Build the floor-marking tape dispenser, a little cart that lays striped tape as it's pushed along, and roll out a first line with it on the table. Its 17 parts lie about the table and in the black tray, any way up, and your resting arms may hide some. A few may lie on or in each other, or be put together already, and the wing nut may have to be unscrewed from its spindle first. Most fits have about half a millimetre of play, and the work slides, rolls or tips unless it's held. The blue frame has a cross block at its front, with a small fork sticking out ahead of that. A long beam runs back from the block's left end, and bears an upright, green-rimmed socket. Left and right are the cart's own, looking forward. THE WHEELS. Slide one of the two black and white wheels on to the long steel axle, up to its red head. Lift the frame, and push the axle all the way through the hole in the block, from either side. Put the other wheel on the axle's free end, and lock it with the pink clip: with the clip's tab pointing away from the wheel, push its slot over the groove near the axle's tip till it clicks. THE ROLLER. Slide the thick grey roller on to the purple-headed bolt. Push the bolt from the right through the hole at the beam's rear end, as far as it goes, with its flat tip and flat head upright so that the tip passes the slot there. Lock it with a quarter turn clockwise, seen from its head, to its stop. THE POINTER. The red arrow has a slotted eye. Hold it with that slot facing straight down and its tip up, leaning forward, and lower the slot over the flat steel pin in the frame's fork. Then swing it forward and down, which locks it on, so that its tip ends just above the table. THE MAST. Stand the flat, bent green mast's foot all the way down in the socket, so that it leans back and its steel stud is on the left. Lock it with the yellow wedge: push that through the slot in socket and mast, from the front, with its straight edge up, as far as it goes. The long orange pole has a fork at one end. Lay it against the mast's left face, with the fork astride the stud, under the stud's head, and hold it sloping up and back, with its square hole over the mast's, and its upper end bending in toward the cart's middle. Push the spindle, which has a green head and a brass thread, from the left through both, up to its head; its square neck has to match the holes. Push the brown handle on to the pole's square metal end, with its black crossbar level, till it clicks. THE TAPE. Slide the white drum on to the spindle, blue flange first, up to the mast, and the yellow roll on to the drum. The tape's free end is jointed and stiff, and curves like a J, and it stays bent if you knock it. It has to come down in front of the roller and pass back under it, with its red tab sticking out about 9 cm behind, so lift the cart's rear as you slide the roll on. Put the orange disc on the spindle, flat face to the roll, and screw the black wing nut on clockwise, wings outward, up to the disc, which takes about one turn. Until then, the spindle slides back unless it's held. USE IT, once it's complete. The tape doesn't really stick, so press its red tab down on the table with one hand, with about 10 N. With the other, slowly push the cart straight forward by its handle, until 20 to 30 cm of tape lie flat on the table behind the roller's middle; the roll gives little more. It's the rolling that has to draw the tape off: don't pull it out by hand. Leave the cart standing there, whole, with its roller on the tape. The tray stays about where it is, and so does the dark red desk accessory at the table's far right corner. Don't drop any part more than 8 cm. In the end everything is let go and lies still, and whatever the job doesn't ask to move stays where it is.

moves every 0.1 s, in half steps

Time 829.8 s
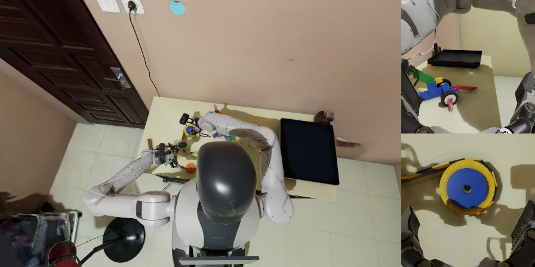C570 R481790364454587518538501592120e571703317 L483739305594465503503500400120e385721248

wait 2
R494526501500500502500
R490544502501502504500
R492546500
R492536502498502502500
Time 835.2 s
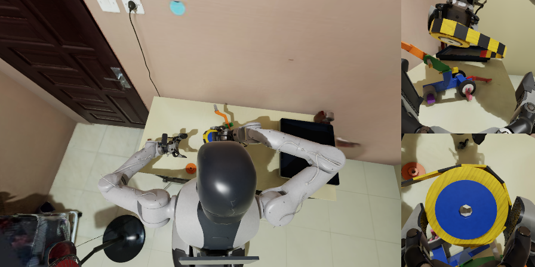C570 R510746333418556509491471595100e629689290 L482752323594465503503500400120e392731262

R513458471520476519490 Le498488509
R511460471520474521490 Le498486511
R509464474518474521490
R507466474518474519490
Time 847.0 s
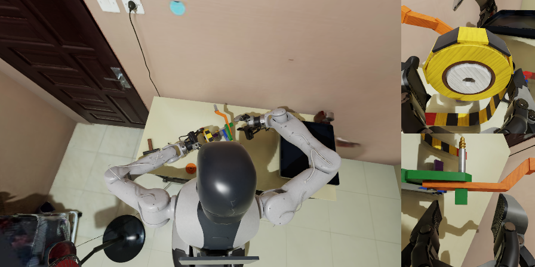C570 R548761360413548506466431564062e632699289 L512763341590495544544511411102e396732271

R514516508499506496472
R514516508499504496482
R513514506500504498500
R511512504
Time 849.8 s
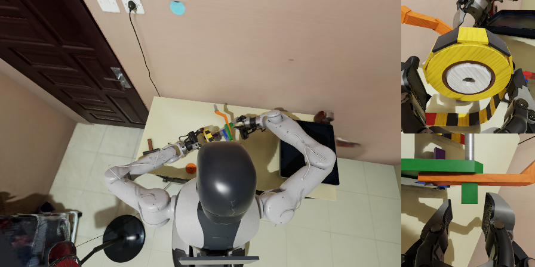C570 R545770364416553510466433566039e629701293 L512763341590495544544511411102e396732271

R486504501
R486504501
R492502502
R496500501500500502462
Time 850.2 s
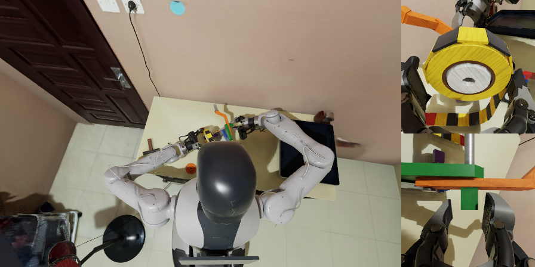C570 R544771364416553510466433566032e628702294 L512763341590495544544511411102e396732271

R498498500500500502462
R498498500500500500475
R498498498500498500480
R498498500500498500480
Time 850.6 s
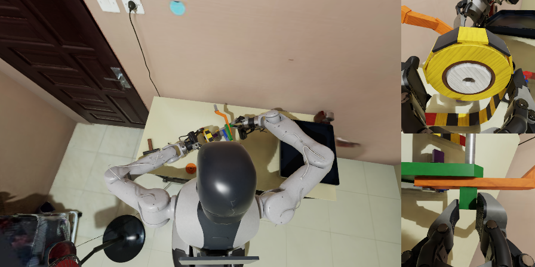C570 R544771364416553510466433566021e628702294 L512763341590495544544511411102e396732271

R498496500500500500480
R498496498
hold
hold
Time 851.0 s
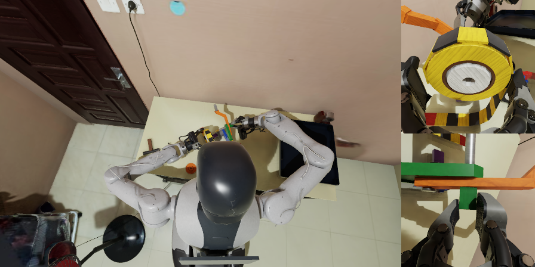C570 R544771364416553510466433566021e628702294 L512763341590495544544511411102e396732271

hold
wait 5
R504488491509500506490 L509502502498498502490
R509480484518500509490 L515506505
R510484486514500508490 L515502503
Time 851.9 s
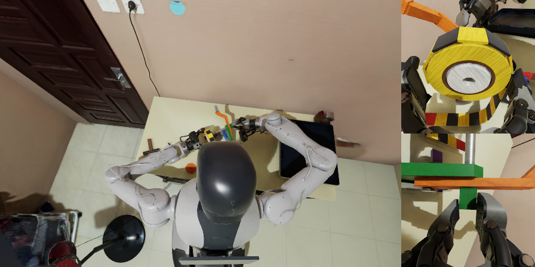C570 R544769362414549514468427561021e631702291 L514763341589496544545510411102e397733272

R508484490511500506490 L509504506498500502490
R508484490511502506490 L508506509499498504490
R508484490511502506490 L509502506
R509486492509502506490 L509502504498498502490
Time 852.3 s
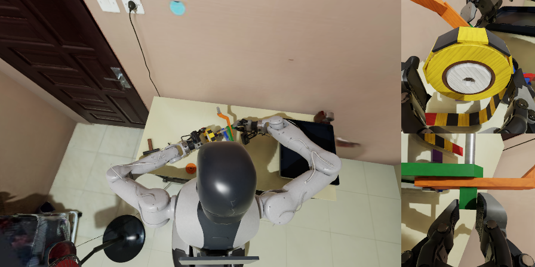C570 R546767360412545517471422556021e634703286 L515764342589498545545511412102e398734273

R506488497507500505490 L507502505
R502492502 L509500502
R500494502 L511500504498500502490
R500496502 L511504506
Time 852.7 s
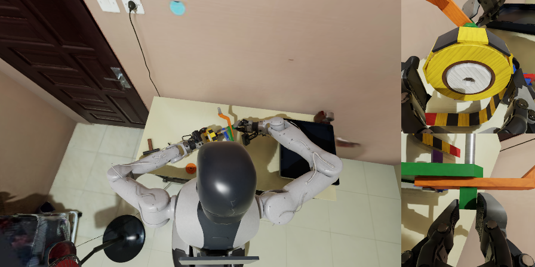C570 R546766359412544518472421554021e635703285 L517765343589500546546510412102e398734274

R500496502 L511502506500498502490
R500496502 L507502505
R500496502
R500496502
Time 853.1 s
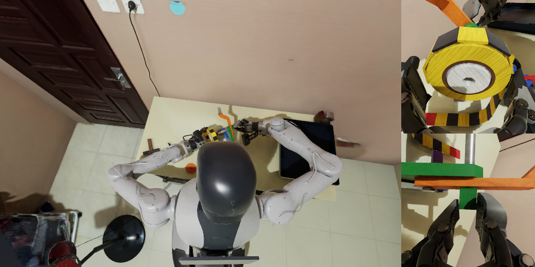C570 R546766359412543518472421554021e635703285 L518765344588500547546511412102e399734274

R500496502
hold
hold
hold
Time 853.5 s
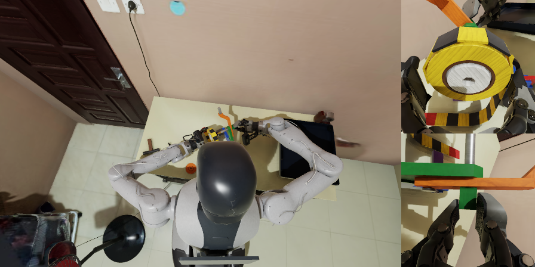C570 R546766359412543518472420554021e635703285 L518765344588500547546511412102e399735275

hold
L505502503
L509502506500502500490
L511500506
L512500508
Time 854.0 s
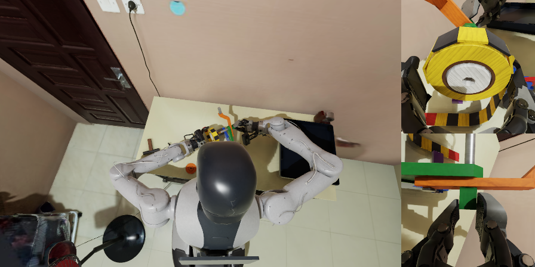C570 R546766359412543518472420554021e635703285 L520765344589500546546511412102e400735276

L514500508
L514500508
L514500508
L512500510
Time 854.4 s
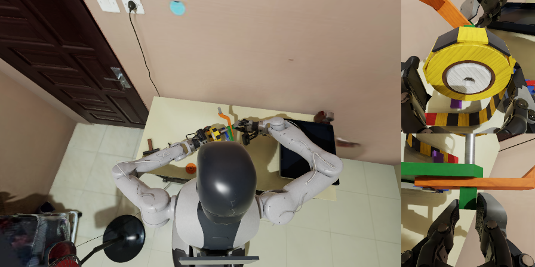C570 R546766359412543518472420554021e635703285 L523765346589500546545511412102e402737278

L507498507
L507498507
L512498508
R495500497 L511498506
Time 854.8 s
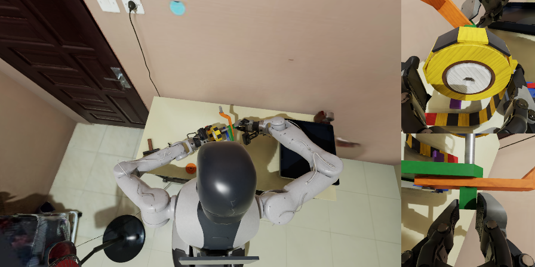C570 R547766360412543519473420554021e635703285 L524766347589500546546511412102e403737279

R493500493 L508496500
R490500492 L506494499
R490500492 L506494497
R490500492 L506494497
R490500492 L506494497
R490500492 L506494497
R490500492 L506494497
R490500492 L506494497
R490500492 L499494494500504500490
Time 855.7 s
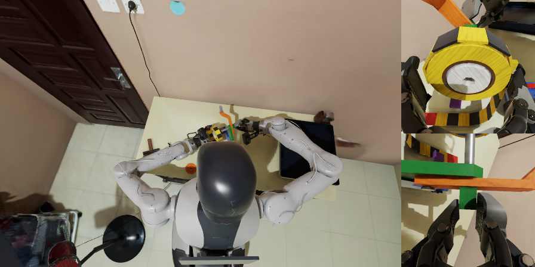C570 R548766361412543520473420554021e635703285 L524766347589501546546511412102e404737279

R490500492 L491496494
R492500491 L491496494
R495500495 L494498501501504496490
R497502496 L496502509501508496490
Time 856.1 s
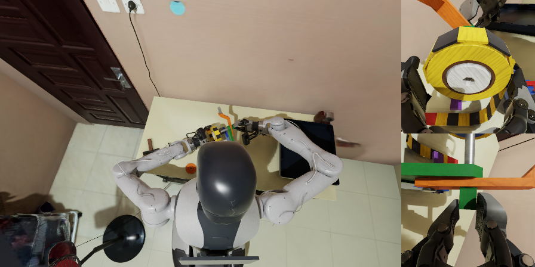C570 R546766360412543518473420553021e635703285 L523765346590500544543511411102e403737279

L502504512
L509500513
L511498506
L505498505
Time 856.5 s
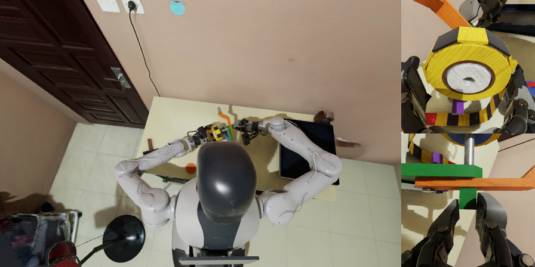C570 R546766360411543518472420553021e635703285 L524766348591499541541511410101e405737280

hold
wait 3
L505500503
L509500506
L509498504
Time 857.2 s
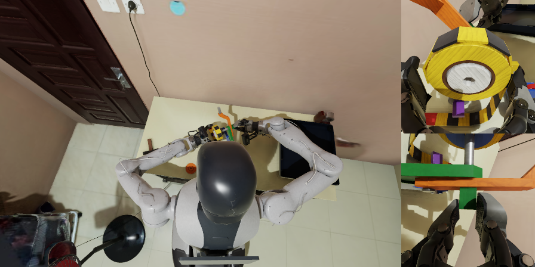C570 R546766360411543518472420554021e635703285 L526766349591499541541511410101e406738281

L509498506
L511498506
L509498504
L503498504
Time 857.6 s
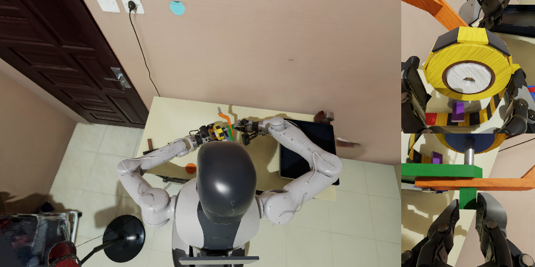C570 R546766360412543518472420554021e635703285 L527766350591499542541511410101e407738282

hold
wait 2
L506498501500496500490
L512498500498490502490
L514496499498492500490
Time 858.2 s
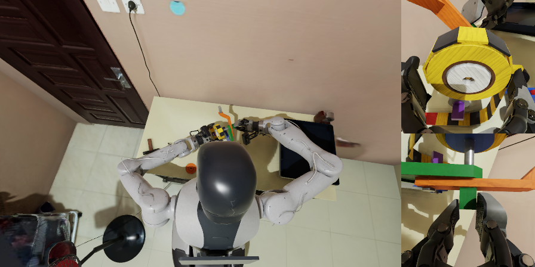C570 R547766360412543519473420554021e635703285 L528766351589501545545511411101e407739282

R497498494 L518494499
R495498495 L518494501
R492498491 L519494502
R488496490 L515492501
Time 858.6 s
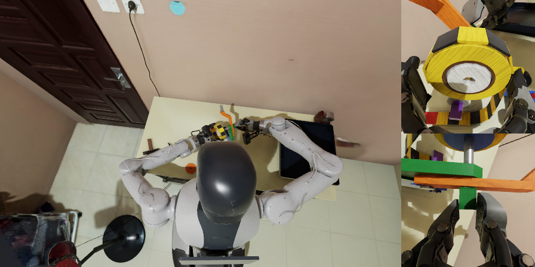C570 R548766361413544521473420554021e635703285 L530767351589501546546511412101e409740283

R485496487 L512492498
R485496487 L509492496
R485494487 L509492496
R485494485 L509492496
R485496485 L509492496
R483496485 L509492496
R483496485 L509492496
R483494485 L503492493
R483494485 L496492489
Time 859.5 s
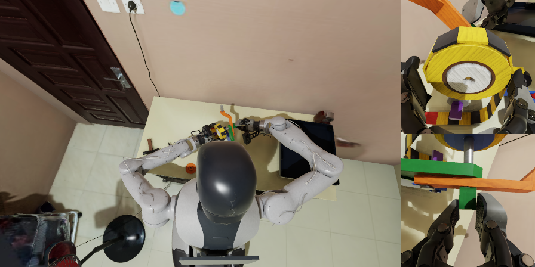C570 R548766361412544520473420554021e635703285 L530766351589501546546510412101e409740283

R485496487 L494492489
R490496490 L495496493500500502490
R497498496 L495500497497496507490
L500500500
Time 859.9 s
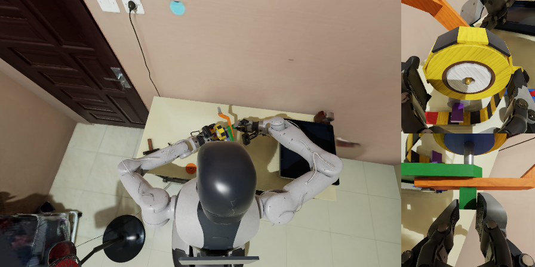C570 R547766360412543518472420554021e635703285 L529766350588503547546511412101e408739282

L507498503
L511498506
L514498508
R493498495 L511496504
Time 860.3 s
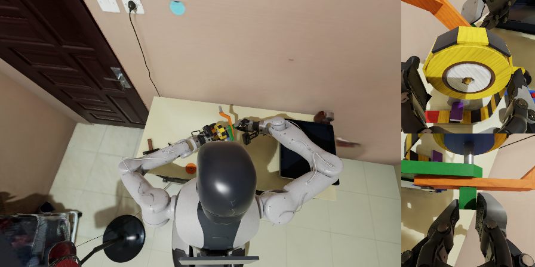C570 R548766361412544520473420554021e635703285 L530767351588504547547511412101e408739283

R491496494 L506496501
R490496492 L506494499
R490496492 L506494499
R490496492 L506494499
R490496492 L506494499
R488496492 L506494499
R488496492 L506494499
R490496490 L497494494
R490496490 L490494490
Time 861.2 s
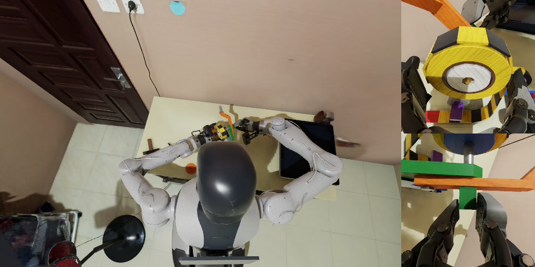C570 R547766360412543519473420554021e635703285 L530766351588504547547511412101e408739283

R490496492 L494494491
R495498497 L499498496
hold
L500500500
hold
L498502502
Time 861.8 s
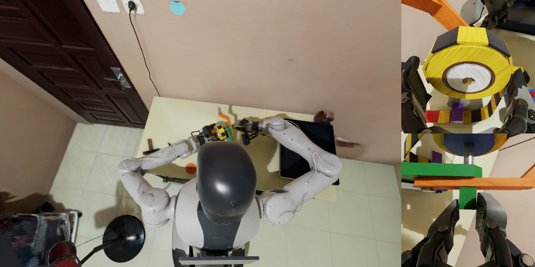C570 R547766360412543519472420554021e635703285 L530766350588504547547511412101e408739282

L498500502
L498498502
L498496502
L498496502
L500496500
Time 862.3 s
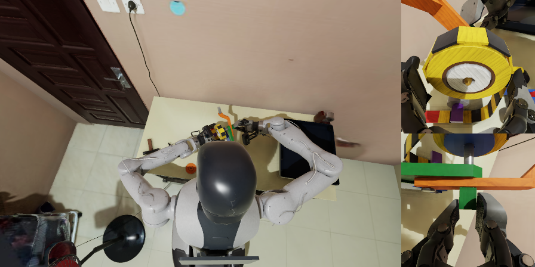C570 R547766360412543518472420554021e635703285 L530766350588504547546510412101e408739283

L500494498
L500496498
L502498498
L502502498
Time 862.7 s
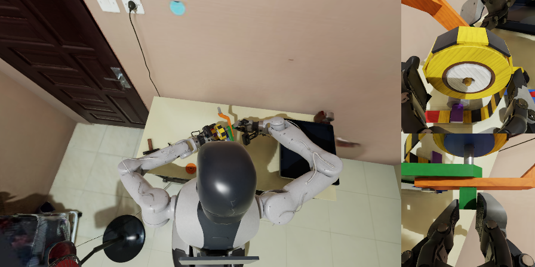C570 R546766360412543518472420554021e635703285 L530766350588504547547511412101e408739282

L500504498
L500504500
L498504502
L497500505
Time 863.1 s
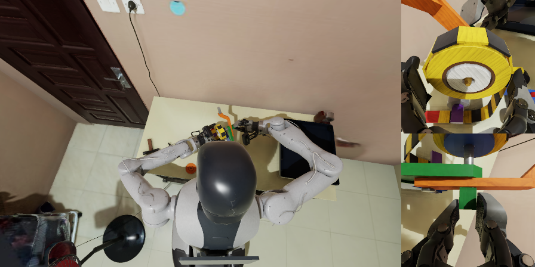C570 R546766360412543518472420554021e635703285 L530766350588503547547511412101e408739282

L497498505
L497496505
L498494502
L500494500
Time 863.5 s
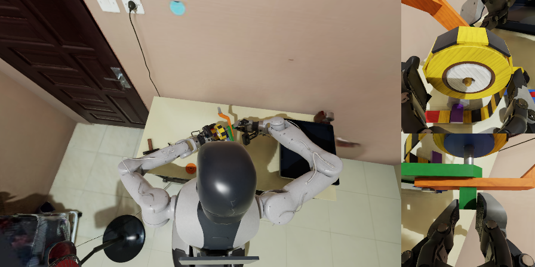C570 R546766360412543518472420554021e635703285 L530766350588504547546510412101e408739283

L500494498
L501496496
L503498495
L501502496
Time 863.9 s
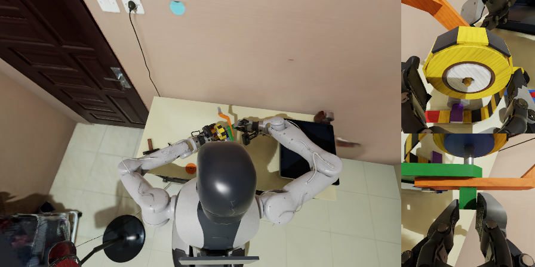C570 R546766360412543518472420554021e635703285 L530766350588504548547511412101e408739283

L502504498
L505502503
L509502506
L507500505
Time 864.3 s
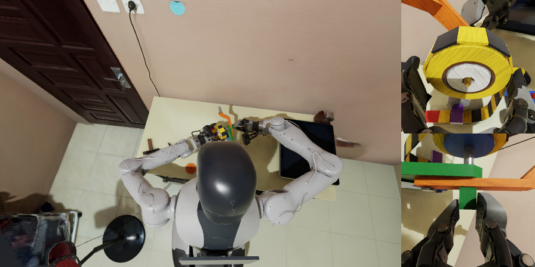C570 R547766360412543519472420554021e635703285 L531766351588504547547511412101e408739283

R495498497 L504498501
R495498495 L504496499
R495498495 L504496499
R495498495 L504496499
R493498495 L504496499
R493498495 L504496499
R495498495 L504496499
R495498495 L504496499
R493498495 L504496499
R493498495 L502496500
R493498495 L497496494
R493498495 L490496492
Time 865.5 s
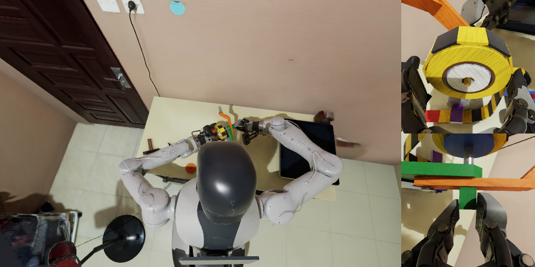C570 R547766360412543519472420554021e635703285 L530766351588504547547511412101e408739283

R495498495 L493496493
L499498496
hold
L500502498
L500502500
L498502502
